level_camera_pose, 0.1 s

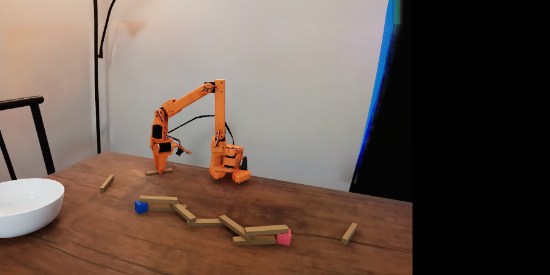R -100 261 650, 0 100 1, -54 -1 84, 11. Camera 275, 2 24 97, 100 -8 0
R475565412500600501446499584011

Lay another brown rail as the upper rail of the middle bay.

R475561411504600501447501585003
